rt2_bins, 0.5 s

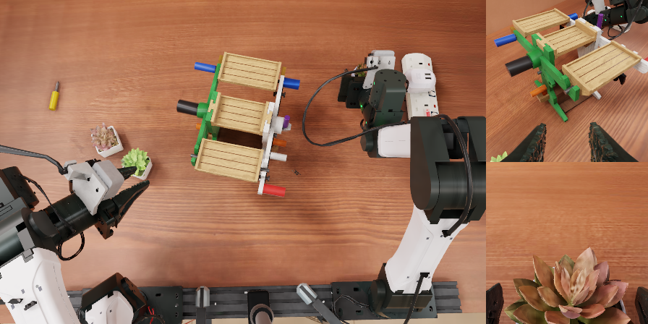R 495 -267 32, 87 -6 -49, -6 -100 1, 85. L 203 196 237, 57 -71 -41, -78 -62 -2, 27. Camera 27 19 880, 30 0 -95, -3 -100 -1

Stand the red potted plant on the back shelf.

0 128 129 128 128 128 128 17 128 128 128 128 128 128 180
